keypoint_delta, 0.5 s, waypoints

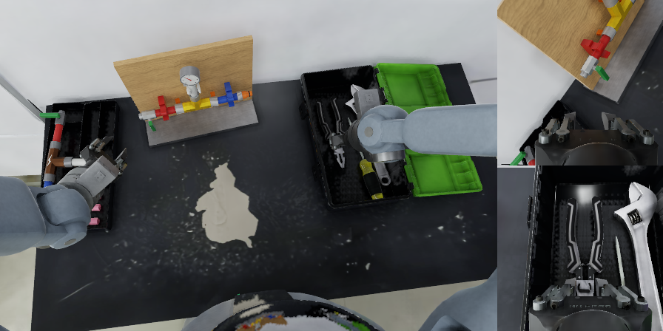R 234 916 395, -8 95 31, 99 3 14, 28. L -308 815 347, 1 68 73, 64 55 -53, 40. Camera 940, 0 94 34, 100 0 0

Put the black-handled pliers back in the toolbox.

R499505500529501504473499497 L500500500503503497497498502
